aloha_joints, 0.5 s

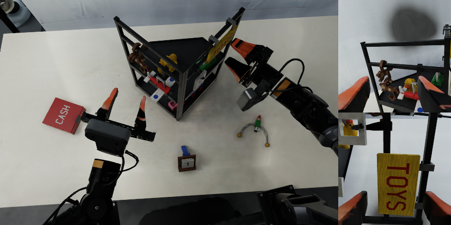R joints -3 85 -46 -57 -49 -46, 394 -127 336, 73 68 -1, 0 1 100, 73. L joints -61 52 -32 -74 -43 76, 283 138 362, 94 -34 0, -33 -93 -16, 60. Camera 73 59 874, 31 -2 -95, -8 -100 -1
[-1.059, 0.903, -0.550, -1.285, -0.744, 1.332, 0.60, -0.044, 1.484, -0.811, -1.000, -0.851, -0.798, 0.74]

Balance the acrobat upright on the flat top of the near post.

[-1.059, 0.903, -0.550, -1.285, -0.744, 1.332, 0.60, -0.111, 1.422, -0.751, -1.057, -0.898, -0.765, 0.74]
